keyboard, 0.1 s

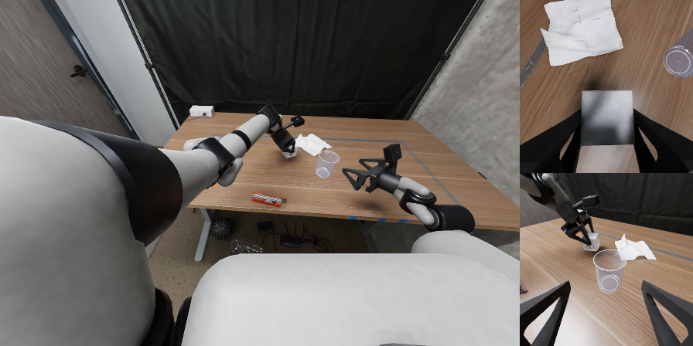R 325 384 409, -52 21 83, 85 1 53, 89. L 134 448 600, 53 82 22, 37 1 -93, 53. Base. Camera 513, 0 72 70, 100 -1 0

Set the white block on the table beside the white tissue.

L> a9 f4 s2 e1 x41
